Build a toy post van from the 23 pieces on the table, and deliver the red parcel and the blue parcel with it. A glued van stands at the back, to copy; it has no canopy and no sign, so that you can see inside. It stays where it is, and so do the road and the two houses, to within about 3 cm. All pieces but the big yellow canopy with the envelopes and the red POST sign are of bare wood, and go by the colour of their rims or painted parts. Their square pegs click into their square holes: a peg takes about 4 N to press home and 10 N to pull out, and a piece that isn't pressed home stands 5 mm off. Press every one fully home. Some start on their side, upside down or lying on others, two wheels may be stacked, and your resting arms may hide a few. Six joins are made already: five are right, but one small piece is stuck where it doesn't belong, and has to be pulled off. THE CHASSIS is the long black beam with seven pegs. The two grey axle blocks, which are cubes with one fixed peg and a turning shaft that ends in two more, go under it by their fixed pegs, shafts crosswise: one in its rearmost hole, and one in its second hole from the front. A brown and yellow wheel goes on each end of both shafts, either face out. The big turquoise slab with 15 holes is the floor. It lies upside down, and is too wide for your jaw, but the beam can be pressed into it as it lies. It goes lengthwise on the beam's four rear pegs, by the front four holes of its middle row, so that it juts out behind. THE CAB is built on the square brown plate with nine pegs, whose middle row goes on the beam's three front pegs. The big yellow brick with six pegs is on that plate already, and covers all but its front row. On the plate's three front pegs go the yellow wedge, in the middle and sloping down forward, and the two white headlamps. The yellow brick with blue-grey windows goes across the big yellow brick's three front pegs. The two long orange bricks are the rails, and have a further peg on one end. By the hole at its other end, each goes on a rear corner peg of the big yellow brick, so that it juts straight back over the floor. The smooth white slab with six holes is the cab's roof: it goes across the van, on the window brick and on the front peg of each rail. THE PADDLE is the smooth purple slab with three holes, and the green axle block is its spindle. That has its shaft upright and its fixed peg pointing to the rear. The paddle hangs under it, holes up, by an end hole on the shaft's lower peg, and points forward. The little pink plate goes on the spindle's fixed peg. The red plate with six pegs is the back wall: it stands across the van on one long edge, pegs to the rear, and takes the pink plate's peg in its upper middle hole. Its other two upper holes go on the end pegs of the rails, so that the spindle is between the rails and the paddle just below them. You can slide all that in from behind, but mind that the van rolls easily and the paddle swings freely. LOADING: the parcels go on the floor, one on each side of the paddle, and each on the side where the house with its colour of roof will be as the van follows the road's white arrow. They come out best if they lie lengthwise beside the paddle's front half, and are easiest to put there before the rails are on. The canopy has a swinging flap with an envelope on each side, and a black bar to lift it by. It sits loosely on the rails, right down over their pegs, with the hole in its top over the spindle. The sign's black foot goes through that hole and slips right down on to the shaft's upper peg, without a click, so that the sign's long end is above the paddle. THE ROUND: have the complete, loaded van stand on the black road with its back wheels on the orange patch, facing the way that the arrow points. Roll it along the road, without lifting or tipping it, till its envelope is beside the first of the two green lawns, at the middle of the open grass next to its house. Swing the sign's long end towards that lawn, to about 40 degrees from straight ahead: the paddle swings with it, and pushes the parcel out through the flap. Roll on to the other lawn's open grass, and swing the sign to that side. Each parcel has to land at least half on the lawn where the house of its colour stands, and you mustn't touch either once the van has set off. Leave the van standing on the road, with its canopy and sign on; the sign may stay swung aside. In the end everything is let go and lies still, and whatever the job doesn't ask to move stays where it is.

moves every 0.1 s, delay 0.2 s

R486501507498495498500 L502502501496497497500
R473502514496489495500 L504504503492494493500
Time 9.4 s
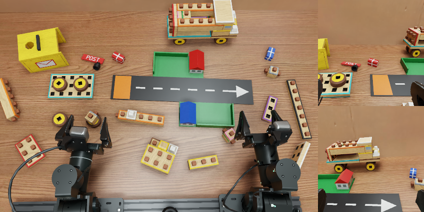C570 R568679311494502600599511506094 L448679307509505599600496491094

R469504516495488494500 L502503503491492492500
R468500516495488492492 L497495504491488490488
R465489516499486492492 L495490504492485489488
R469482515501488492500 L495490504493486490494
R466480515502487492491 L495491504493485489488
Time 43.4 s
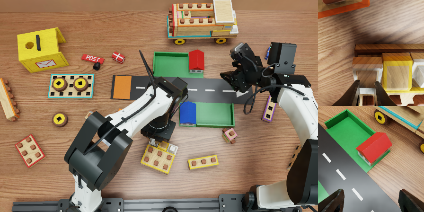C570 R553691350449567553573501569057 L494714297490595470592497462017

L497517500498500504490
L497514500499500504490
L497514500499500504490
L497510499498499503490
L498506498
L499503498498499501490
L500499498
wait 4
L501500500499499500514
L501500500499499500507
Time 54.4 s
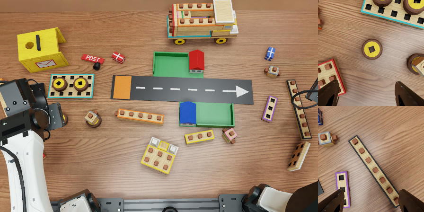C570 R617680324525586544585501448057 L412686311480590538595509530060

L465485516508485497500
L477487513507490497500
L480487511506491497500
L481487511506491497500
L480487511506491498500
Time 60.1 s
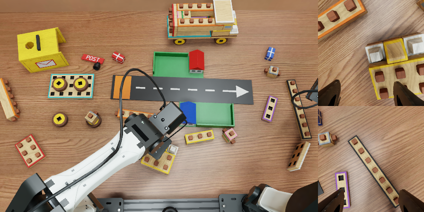C570 R618680324525586543585501447057 L494699295501598519576511436057

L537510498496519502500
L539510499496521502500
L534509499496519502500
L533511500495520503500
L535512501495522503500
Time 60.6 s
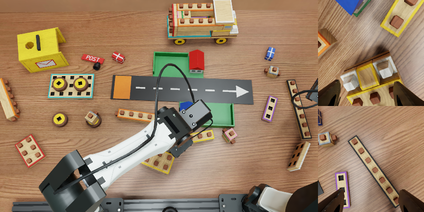C570 R618680324525586543585501447057 L510703296503599513561508421057

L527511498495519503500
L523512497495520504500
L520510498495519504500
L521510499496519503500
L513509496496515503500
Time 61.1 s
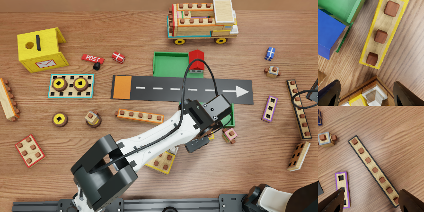C570 R618680324525586543585501447057 L523707300504600508544505410057

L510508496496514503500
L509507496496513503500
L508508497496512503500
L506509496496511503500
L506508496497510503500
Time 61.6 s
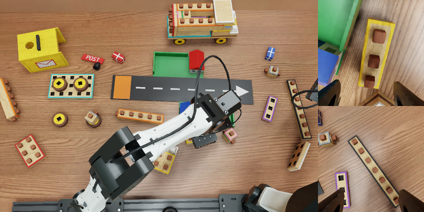C570 R618680324525586543585501447057 L529709302503600504531502405057

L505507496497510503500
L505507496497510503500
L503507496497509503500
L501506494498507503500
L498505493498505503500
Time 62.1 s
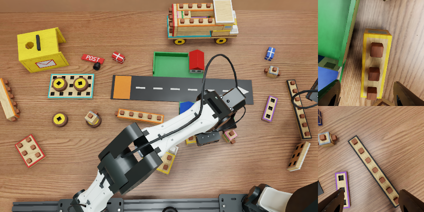C570 R618680324525586543585501447057 L532711303503600501522501403057

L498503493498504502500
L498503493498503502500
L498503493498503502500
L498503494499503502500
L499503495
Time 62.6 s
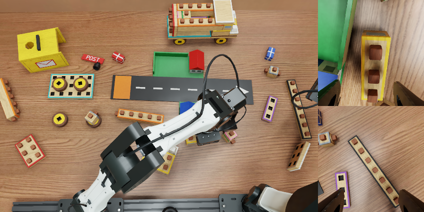C570 R618680324525586543585501447057 L532711303502600500520500402057

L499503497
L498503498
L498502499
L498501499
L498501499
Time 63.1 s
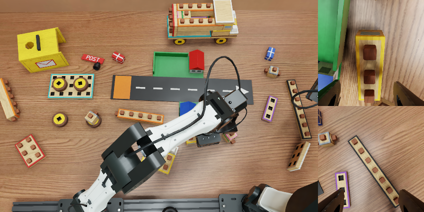C570 R618680324525586543585501447057 L532712302501600500518500402057

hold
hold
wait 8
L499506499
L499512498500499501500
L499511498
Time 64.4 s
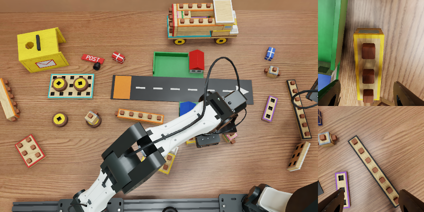C570 R618680324525586543585501447057 L531713301500600499518499402057

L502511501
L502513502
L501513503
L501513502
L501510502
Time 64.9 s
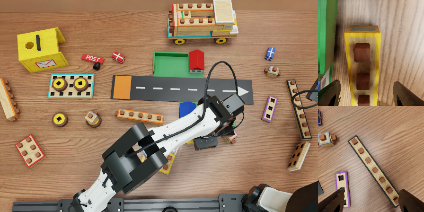C570 R618680324525586543585501447057 L531717300499600499518499402057

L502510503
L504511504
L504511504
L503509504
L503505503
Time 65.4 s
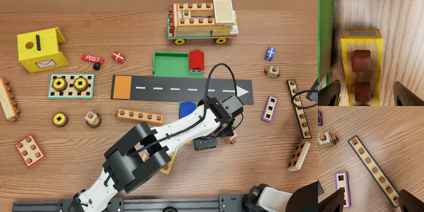C570 R618680324525586543585501447057 L531720300499600498518498402057

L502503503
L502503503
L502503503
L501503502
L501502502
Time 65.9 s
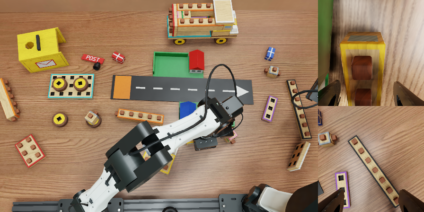C570 R618680324525586543585501447057 L531721300499600499518499402057

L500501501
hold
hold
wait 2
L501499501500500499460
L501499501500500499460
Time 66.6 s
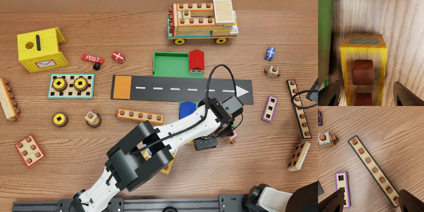C570 R618680324525586543585501447057 L531721300499600498519499402057

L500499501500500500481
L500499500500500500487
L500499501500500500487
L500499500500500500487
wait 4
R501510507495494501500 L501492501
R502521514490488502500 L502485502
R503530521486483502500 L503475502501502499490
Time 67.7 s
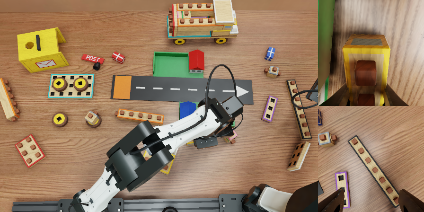C570 R618680324525587543585501448057 L531721301499600499519499402031

R502532523485480502500 L504467503501504497490
R501526523487480502500 L499458501502507497490
R500522523489480502500 L497449499503510496490
R498518521492482502500 L497443499504511494490
R496519521492482502500 L494442498504512492490
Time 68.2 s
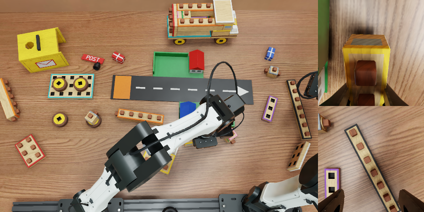C570 R621693331514595527593497464057 L528715298493600495515496401031

R494521520491482502500 L487446494504513493490
R494522520491482502500 L482451491503514494490
R494525519491482502500 L474461486502515496490
R496525518491483502500 L466473482501516497490
R496525516490483502500 L462480481501516499490
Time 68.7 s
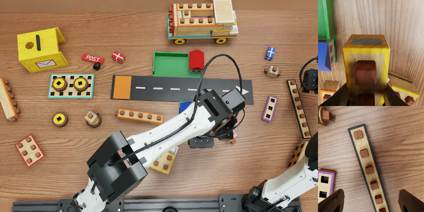C570 R622702338505599515599497484057 L522696294498600498498498400031

R495527514490483502500 L461490482501517498490
R495529512490483501500 L462498483501518498490
R495528510491484501500 L463504485501517498490
R496521507493487501500 L476503491501513498490
R496511505496491500500 L483506495501511498490
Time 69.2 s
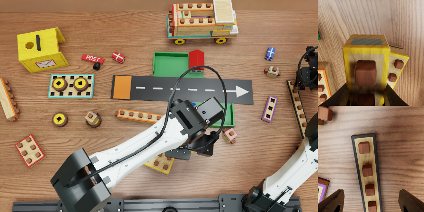C570 R622712343500600505600500499057 L507695287497600498481497402031

R496504503498493499500 L488509498502510497490
R496502503499495499500 L487511498501509498490
R495502502499496500500 L489508498501508498490
R494502502499496500500 L491505499501507498490
R494502502499496500500 L493504499501506498490
